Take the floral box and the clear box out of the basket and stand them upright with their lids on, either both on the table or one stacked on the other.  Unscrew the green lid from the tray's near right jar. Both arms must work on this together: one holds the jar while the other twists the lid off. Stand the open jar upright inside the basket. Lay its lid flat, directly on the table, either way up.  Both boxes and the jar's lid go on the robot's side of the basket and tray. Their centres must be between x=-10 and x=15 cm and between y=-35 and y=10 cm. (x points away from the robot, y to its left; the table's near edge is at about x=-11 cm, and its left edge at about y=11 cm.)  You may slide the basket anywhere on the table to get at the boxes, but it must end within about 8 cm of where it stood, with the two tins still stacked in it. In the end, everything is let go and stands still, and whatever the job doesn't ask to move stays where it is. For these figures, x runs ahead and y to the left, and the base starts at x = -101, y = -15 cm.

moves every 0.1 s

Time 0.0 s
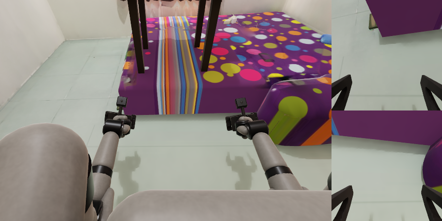C546 R593657384515565575598478499089e580604266 L449655386487563576598521499089e460604267

R500493500e500493500 L500493500e500493500
R499485501e500485501 L500485500e500486500
R499479501e500480501 L500480500e500480500
R499477501e500478501 L500478500e500478500
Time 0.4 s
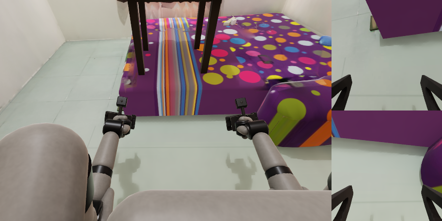C546 R590655386515565575598478499089e576603268 L446653388487563576598521499089e456603270

R499477501e500478501 L500478500e500478500
R499477501e500478501 L500478500e500478500
R499477501e500478501 L500477501e500478500
R499478501e500478501 L500477501e500478500
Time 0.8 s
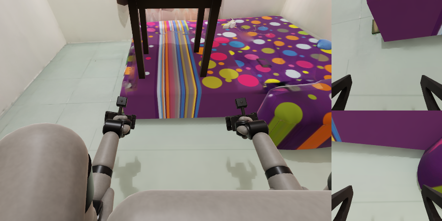C547 R588657382515565575598478499089e575604265 L444655384487563576598521499089e455604266

R499478501e500478500 L500478500e500478500
R499478500e500478500 L500479500e500478500
R499478500e500478500 L500478500e500478500
R500478500e500478500 L500478500e500478500
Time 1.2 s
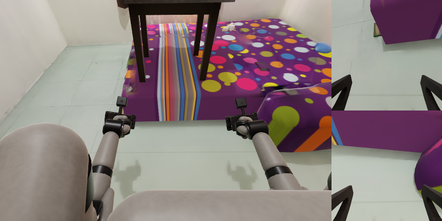C546 R589654385515565575598478499089e575602268 L445652387487563576598521499089e455602269

R500478500e500478500 L500478500e500478500
R500478500e500478500 L500478500e500478500
R500478500e500478500 L500478500e500478500
R500478500e500478500 L500478500e500478500
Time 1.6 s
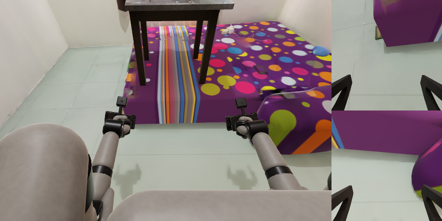C545 R589653387515565575598478499089e576601269 L445651388487563576598521500089e456601270

R500478500e500478500 L500477500e500478500
R500478500e500478500 L500477500e500478500
R500477500e500478500 L499478500e500478500
R500478500e500478500 L499478500e500478500
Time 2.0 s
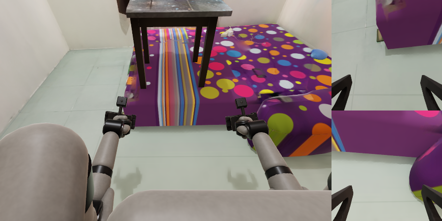C546 R591654384515565575598478500089e579602266 L447652385486563576598521500089e458602266

R500477501e500478500 L500478500e500478500
R500478500e500478500 L500478500e500478500
R500478500e500478500 L500478500e500478500
R500478500e500478500 L501478500e500478500
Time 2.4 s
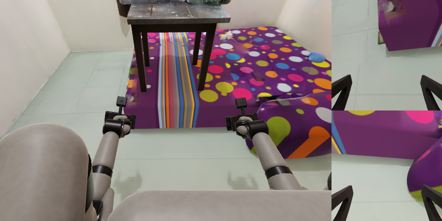C546 R587656391514565575598478501089e576603273 L443654390486563576598521501089e456604272

R500478500e500478500 L501477500e500477500
R500478500e500478500 L500477500e500478500
R500478500e500478500 L500477501e500478500
R500478500e500478500 L500477501e500478500
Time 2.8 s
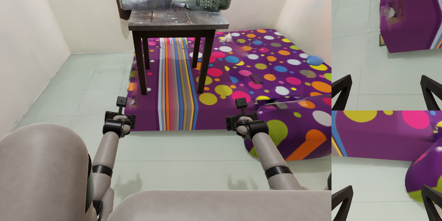C546 R590656385515565575598478500089e577603267 L445654386487563576598521500089e456603268

R500478500e500478500 L499478500e500478500
R500478500e500478500 L499479499e500478500
R500478500e500478500 L500478500e500478500
R500478500e500478500 L501478500e500478500
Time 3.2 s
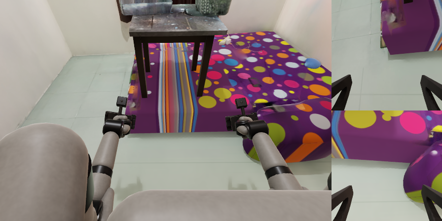C547 R587659386514565575598478501089e575607268 L443657386486563576598521501089e455607267

R500478500e500478500 L500478500e500478500
R500478500e500478500 L499478500e500478500
R500478500e500478500 L500478500e500478500
R500478500e500478500 L500478500e500478500
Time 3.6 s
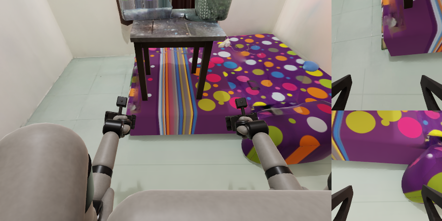C546 R589651386516565575597478498089e574599269 L444649389488563576598521498089e454599271

R500478500e500478500 L500478500e500478500
R500478500e500478500 L500478500e500478500
R500478500e500478500 L500478500e500478500
R500478500e500478500 L500478500e500478500
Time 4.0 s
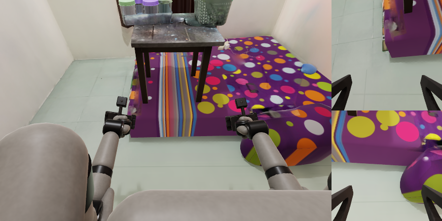C545 R589650388516565575597478499089e575597271 L445648391487563576598521499089e455598272

R500478500e500478500 L500478500e500478500
R500478500e500478500 L500478500e500478500
R500478500e500478500 L500477500e500478500
R500478500e500478500 L500478500e500478500
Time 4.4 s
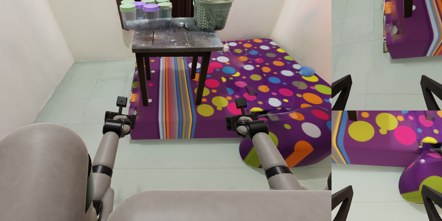C546 R590657384515565575598478500089e577604266 L446655385487563576598521500089e457605266

R500478500e500478500 L500477500e500478500
R500478500e500478500 L500477500e500478500
R500478500e500478500 L500477501e500478500
R500478500e500478500 L500478501e500478500
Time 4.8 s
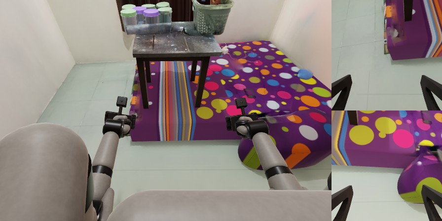C546 R588654386515565575598478500089e575602268 L443652387487563576598521500089e455602268

R500478500e500478500 L501478500e500478500
R500478500e500478500 L501478500e500478500
R500478500e500478500 L500478500e500478500
R500478500e500478500 L499478500e500478500
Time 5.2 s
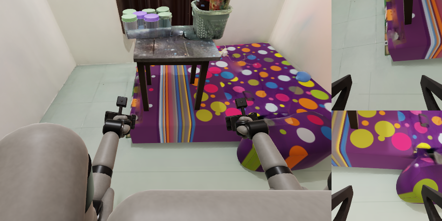C546 R591655386515565575598478499089e577602269 L447653388487563576598521499089e457602270

R500478500e500477500 L499478500e500478500
R500477501e500477500 L500478500e500478500
R500478500e500478500 L501478500e500478500
R500479500e500478500 L501479500e500478500
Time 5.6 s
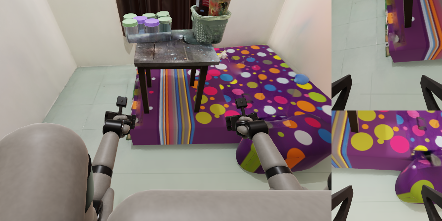C545 R589654389514565575597478501089e578602271 L445652388485563576598521501089e457602270

R500479500e500478500 L500479499e500478500
R500484500e500484500 L499484500e500484500
R500491500e500491500 L500491500e500491500
R500497499e500496500 L500497500e500496500
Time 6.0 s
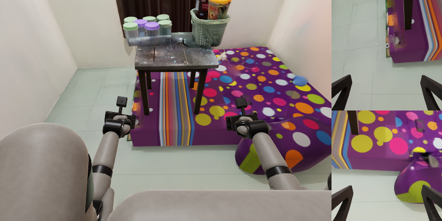C546 R592653386516565575597478499089e578601268 L448651389487563576598521499089e458601270

Re499498500 Le500497500
Re499498500 Le500498500
Re499498501 Le500498500
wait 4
R499492500e500492500 L500492499e500492500
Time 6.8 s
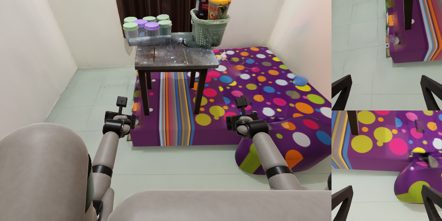C546 R592653386516565575597478499089e578600268 L448651389487563576598521499089e458601270

R499485500e500485500 L500485499e500485500
R500480500e500480500 L500479500e500480500
R500478500e500478500 L500477501e500478500
R500478500e500478500 L500476501e500478500
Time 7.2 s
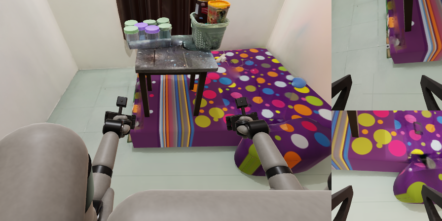C546 R591653385515565575597478500089e578601268 L446651386486564576598521500089e458601268

R500478501e500478500 L500477500e500478500
R500478500e500478500 L501477500e500478500
R500479500e500478500 L501476501e500478500
R500479500e500478500 L500476501e500478500
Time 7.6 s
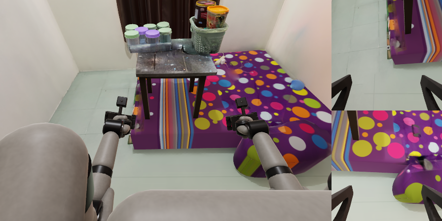C546 R587655382516565575597478499089e573603265 L442653385487564576598521499089e452603266

R500479500e500478500 L500477501e500478500
R500479499e500478500 L500477500e500478500
R500479499e500478500 L501477500e500478500
R499479500e499478500 L501477501e500478500
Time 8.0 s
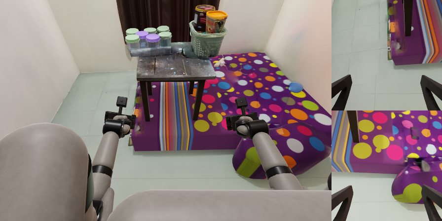C546 R588656385514565575597478501089e576604267 L443654384486564576598521501089e456604266

R500478500e499478500 L500476501e500478500
R500479500e500478500 L500477500e500478500
R500478500e500478500 L500477500e500478500
R500478500e500478500 L500477501e500478500
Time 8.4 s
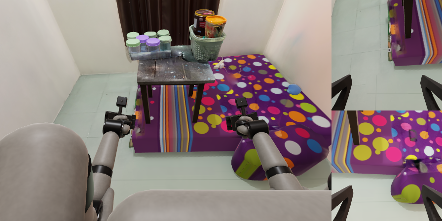C546 R589654385516565575597478499089e576603268 L445653388487564576598521499089e455603269

R500479500e500478500 L500476501e500478500
R500486500e500485500 L501484501e500485500
R500493500e500492500 L501491501e500492500
R500497500e500497500 L500496500e500497500
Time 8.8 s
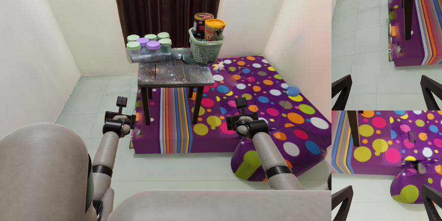C546 R588656383515565575597478499089e575604265 L444655385487564576598521499089e454605266

Re500498500 L500498500e500498500
Re500499500 L500497501e500499500
L500497501
L501498500
L501498500
L500497501
L500497501
L501498501
L501498500
L500498500
L500498501
L501497501
L501498500
hold
L500497501
R491478497501496504490 L510477498501504496490
R481458494502493508490 L520457494502508492490
R476446495504491510484 L523448493503509490484
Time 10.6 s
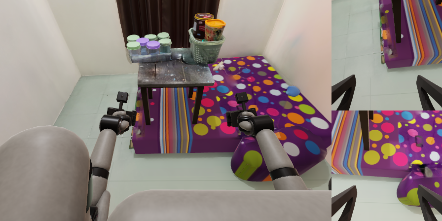C546 R582645383505564577599485506076e577605262 L450644384497563578599513493076e452605263

R480451492502491510489 L519451492502508491489
R480454489502491509483 L520452491502509491484
R479453490502491509489 L522453491502509491490
R478452491502491510484 L521451492502509491484
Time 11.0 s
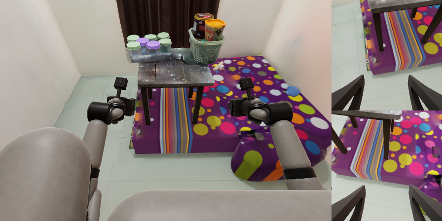C546 R573625379486561578598499518053e581604260 L459624380515560578598500480054e448604261

R478450492502491509489 L522450492503509490489
R477448493503491509483 L521449493503509490484
R477446494504491510489 L522447494503509491490
R478444495504491510484 L523446494503509491484
